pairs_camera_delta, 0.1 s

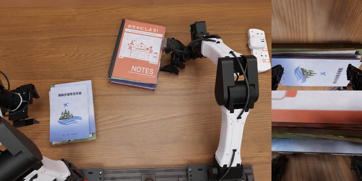R 118 -133 978, -75 12 65, 13 -94 32, 89. L -358 68 817, 24 28 93, -13 -94 32, 89. Camera 897, 0 -32 -95

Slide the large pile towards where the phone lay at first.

R: position x=-34 y=+0 z=-1 rotation rx=-0.1 ry=-5.5 rz=-4.9 grip=+1 | L: position x=+0 y=+0 z=+0 rotation rx=+0.0 ry=+0.1 rz=+0.0 grip=+1
